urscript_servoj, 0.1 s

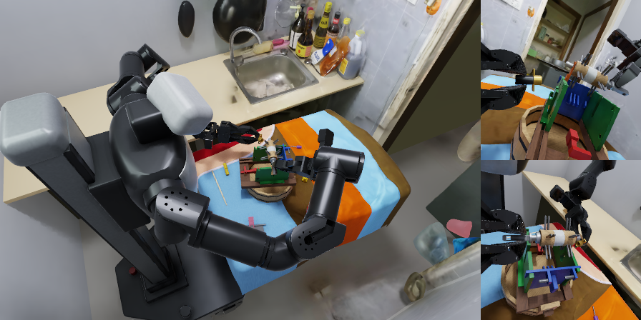R joints -80 -39 70 -88 -67 76 60, 393 -46 229, -38 67 -64, 71 -23 -66, 11. L joints 145 102 93 -130 -8 17 41, 414 158 165, 86 -51 -8, -26 -31 -91, 18. Camera 32 -555 1146, 23 53 -82, 92 -40 0
servoj([-1.4000, -0.6745, 1.2301, -1.5430, -1.1622, 1.3178, 1.0395]) # right
rq_move(225) # right
servoj([2.5367, 1.7795, 1.6179, -2.2626, -0.1456, 0.2903, 0.7184]) # left
rq_move(206) # left

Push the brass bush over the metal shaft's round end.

servoj([-1.3914, -0.6733, 1.2377, -1.5379, -1.1581, 1.3207, 1.0312]) # right
rq_move(255) # right
servoj([2.4897, 1.8216, 1.6134, -2.0920, -0.3326, 0.1638, 0.6789]) # left
rq_move(255) # left
